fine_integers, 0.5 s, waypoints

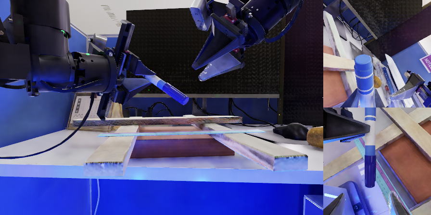R 305 -93 177, 18 72 -67, 88 -43 -22, 48. L 343 9 166, 71 -70 3, -39 -36 85, 16. Camera -24 -12 125, 100 -2 -5, -2 -100 0
30538,-9317,17740,-21240,-11861,-7431,4829,34321,881,16626,16359,1919,10585,1582

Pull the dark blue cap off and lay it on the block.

31615,-4913,13715,-21239,-11869,-7440,4765,34385,878,16748,16303,1914,10598,0
